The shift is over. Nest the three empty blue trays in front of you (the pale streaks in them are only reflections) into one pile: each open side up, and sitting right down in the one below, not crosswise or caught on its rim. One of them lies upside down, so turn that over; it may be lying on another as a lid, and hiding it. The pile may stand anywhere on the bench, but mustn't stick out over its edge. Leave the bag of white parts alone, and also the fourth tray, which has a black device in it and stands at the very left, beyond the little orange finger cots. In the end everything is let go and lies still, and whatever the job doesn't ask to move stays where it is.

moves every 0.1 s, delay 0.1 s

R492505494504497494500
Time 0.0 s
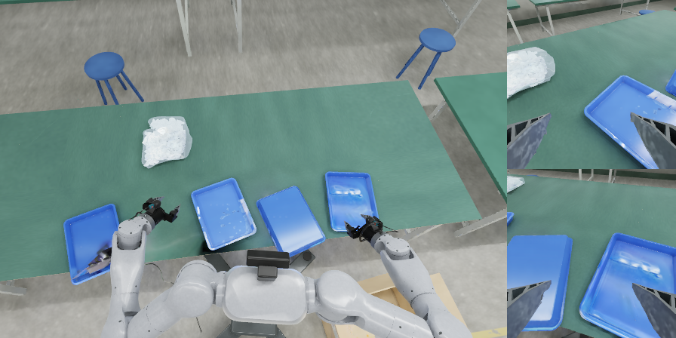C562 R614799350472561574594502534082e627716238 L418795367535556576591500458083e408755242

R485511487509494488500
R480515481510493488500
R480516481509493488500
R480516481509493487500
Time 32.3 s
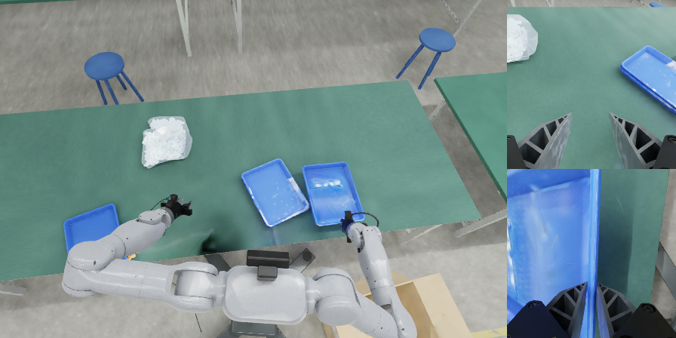C562 R610832356494586550510551414007e616762246 L435802371534566567594483469038e397698281

R462496509501494500495
R475496508502496500495e493510505
R474496507501496501495e493511506
R467496508501495501495
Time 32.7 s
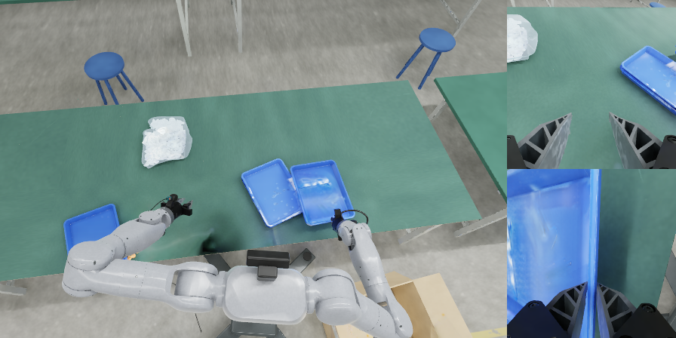C562 R599831358491586549516550415007e615765249 L435802371534565567594483469038e397698281

R461495510501494501495
R474496508501496501495
R474495508501496500495
R469496508501495500495
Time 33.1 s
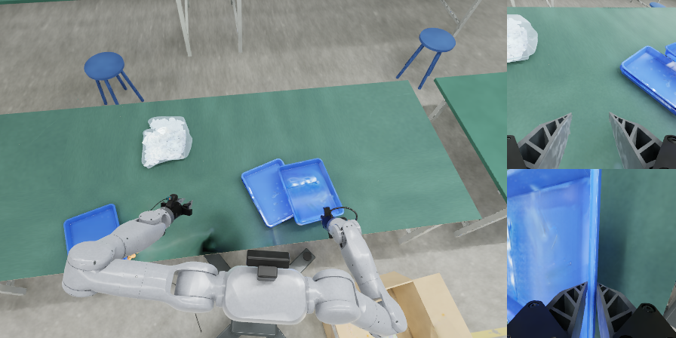C562 R587831360487587548522550416007e613768253 L435802371534565567594483469038e397698281

R460495510502494501495
R474495508501496500495
R473495508501496501495
R468495509501495500495
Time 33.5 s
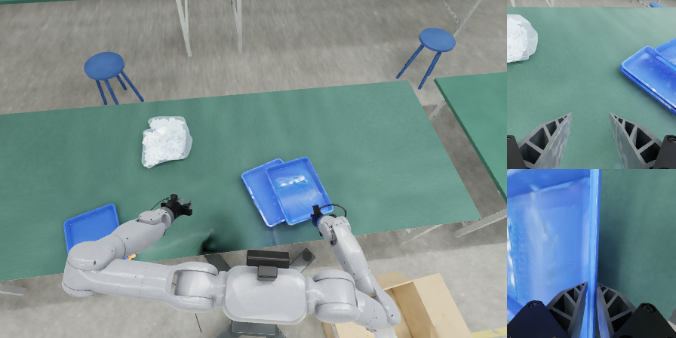C562 R575831363484587547528550418007e610772258 L435802371534565567594483469038e397698281

R463495509501494501495
R472494509502496501495
R478495508501497501495
R479496506501497501495
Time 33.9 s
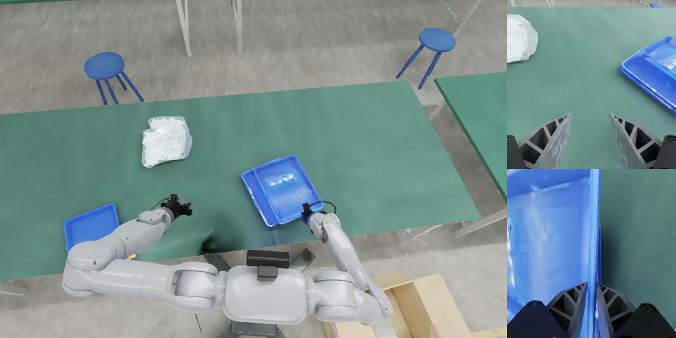C562 R564830364481587546532550420007e607775262 L435802371534565568594483469038e397698281

R480496506501497501495
R484497505501497500495
R487497505
R490497504e491507504
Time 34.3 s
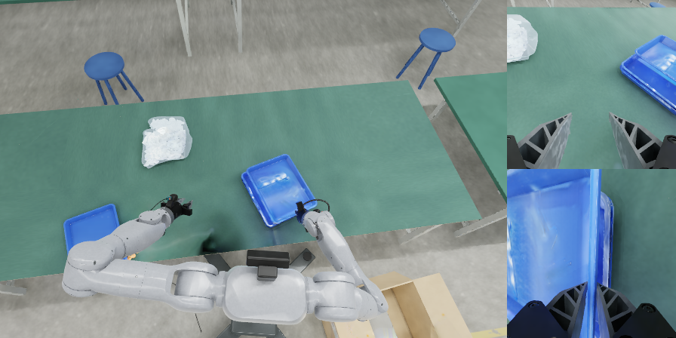C562 R557830366479586546536550421007e605777265 L435802371534565568594483469038e397698281

R491498504500499501495
R492497504
R493497503
R493498503501499500495
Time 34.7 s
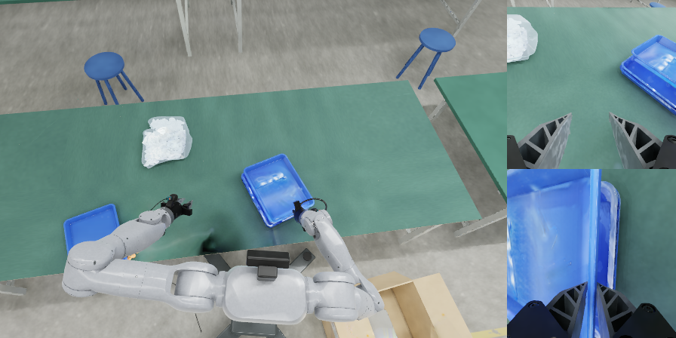C562 R555829366479587545536550421007e603779266 L435802371534565567594483469038e397698281

R493498503
R494497503
R496497503
R498498503
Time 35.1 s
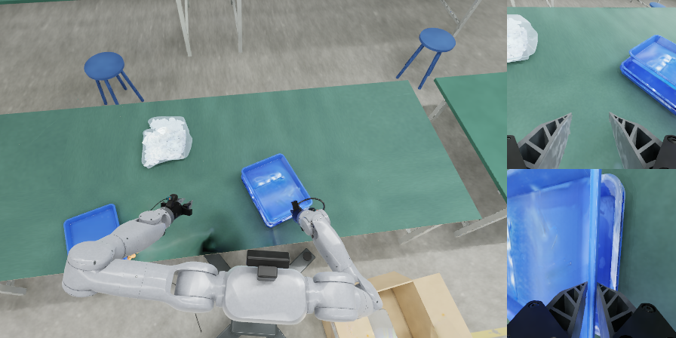C562 R552829367478587545537550422007e602780267 L435802371534565567594483469038e397698281

R499498502
R499498502
R499498502
R499498502
R499498502
R500498501
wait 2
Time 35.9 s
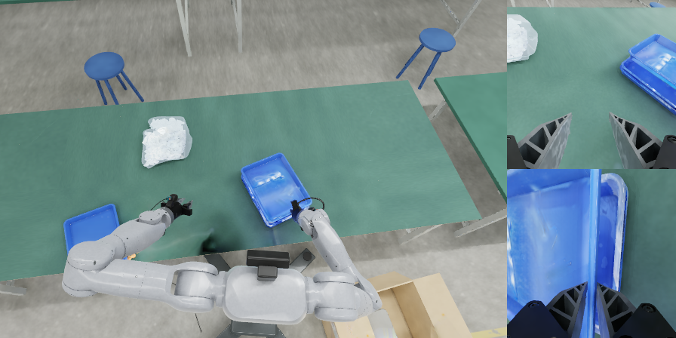C562 R552829367478586546537551422007e601780268 L435802371534565567594483469039e397698281

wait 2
R500511501499499499495
R501522501498499499495
R500525501
R499521502498501499495
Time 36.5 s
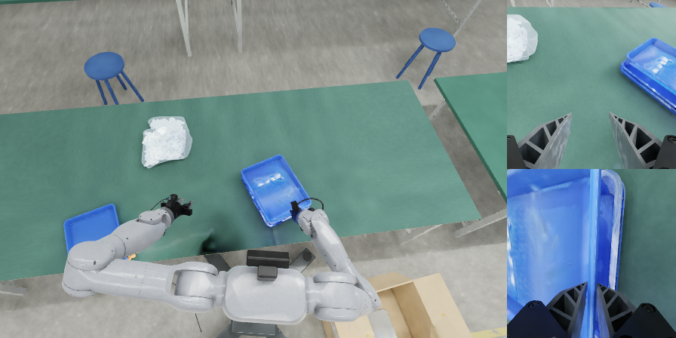C562 R553834368479587545538549422007e601780268 L435802371534565567594483469039e397698281

R498516502
R497512503
R498508502501500501495
R499506501
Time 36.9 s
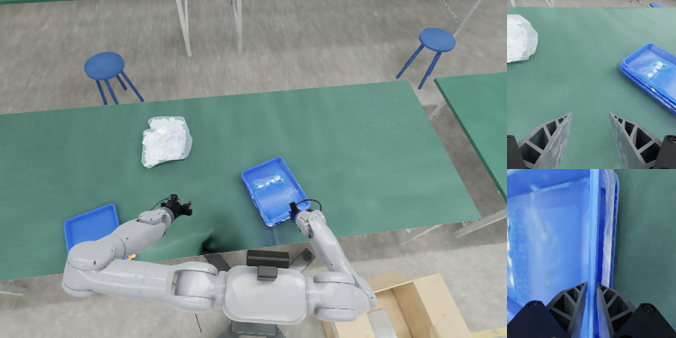C562 R552840369480588544537548421007e599781269 L435802371534565567594483469039e397698281

R499503500500499500514
hold
R499499501500500500506
hold
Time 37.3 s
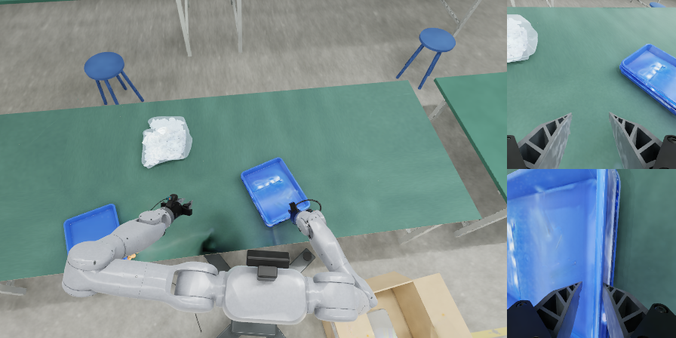C562 R552840369479587544538549421018e599782269 L435802371534565567594483469039e397698281

R500496499499500500506
R500493498500500500508
R503485494500500500509
R506480488499500500505
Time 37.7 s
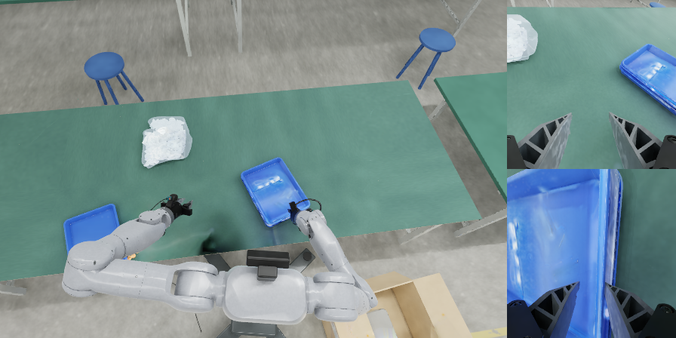C562 R552838368479587544537549421025e599781268 L435802371534565567594483469039e397698281

R509471484500500500520
R511466480500500499518
R513462478500500499528
R512460477500500499520
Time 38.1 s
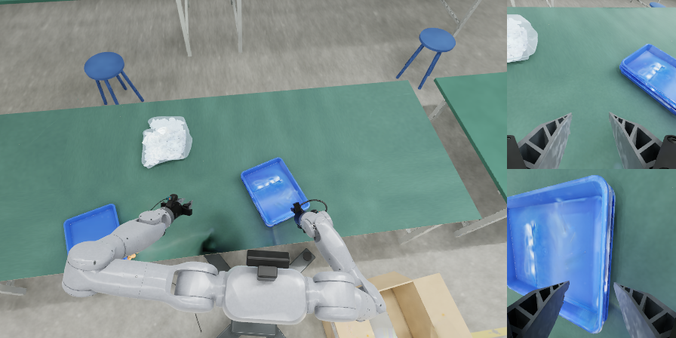C562 R555825362478587545537550421050e604778264 L435802371534565567594483469039e397698281

R509478486499500499510
R504495495
R502502497
R502502498
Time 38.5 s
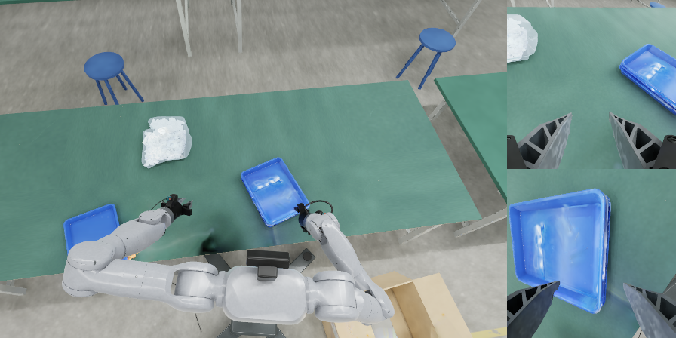C562 R557816358479587545537550421064e608774262 L435802371534565567594483469039e397698281

R501503498
R501503498
R501502499
hold
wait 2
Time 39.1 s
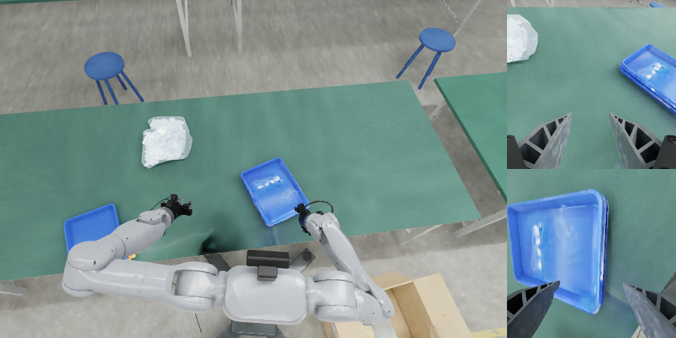C562 R557817358479587544537549421064e608774262 L435802371534565567594483469039e397698281

hold
hold
hold
hold
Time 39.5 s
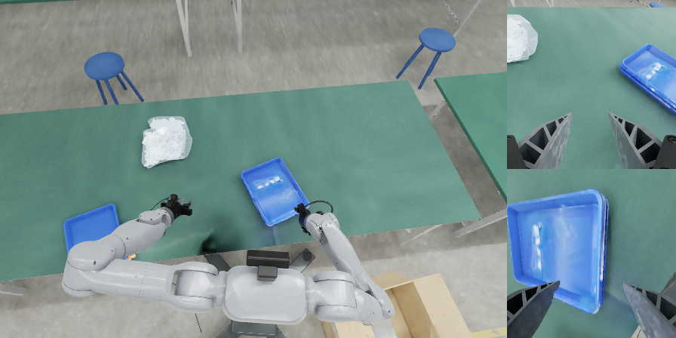C562 R557817358479587544537549421064e608774262 L435802371534565567594483469039e397698281

hold
hold
hold
hold
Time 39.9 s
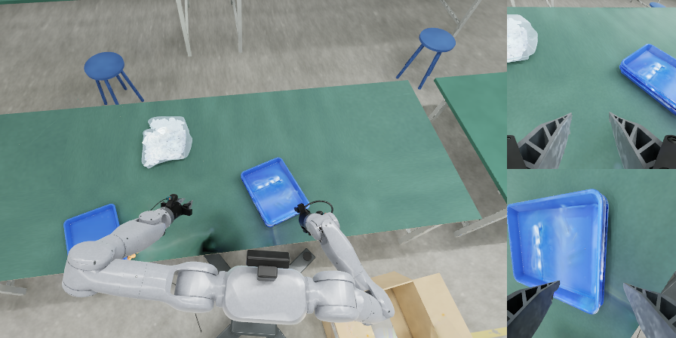C562 R557817358479587544537549421064e608774262 L435802371534565567594483469039e397698281

hold
hold
hold
hold
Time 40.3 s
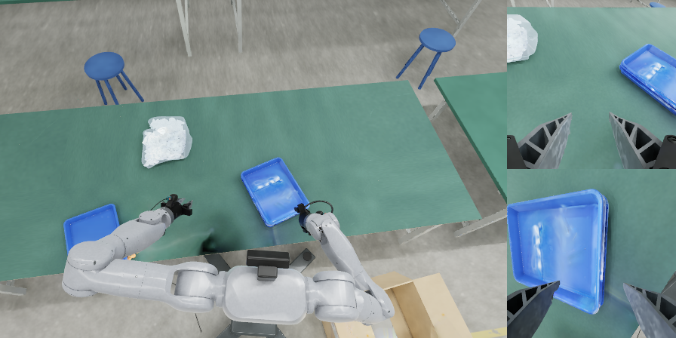C562 R557817358479587544537549421064e608774262 L435802371534565567594483469039e397698281

done
